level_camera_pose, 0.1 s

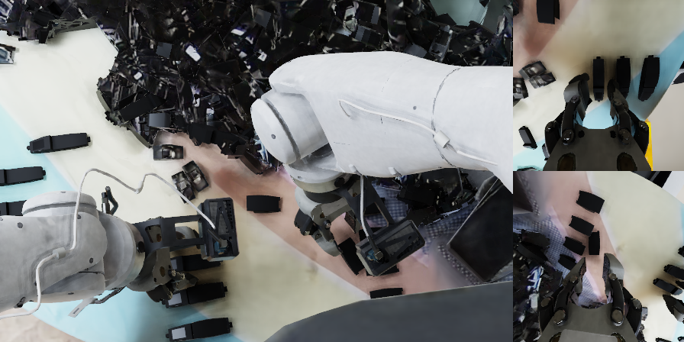R 106 953 165, 23 90 -36, -84 0 -54, 30. L -92 973 131, 42 91 6, 15 0 -99, 29. Camera 990, 0 97 25, 100 0 0
R527738291523590464416500446030 L477743283542591506515500401029

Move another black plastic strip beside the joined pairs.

R527741291523590464416500446029 L477743283542591506515500401032
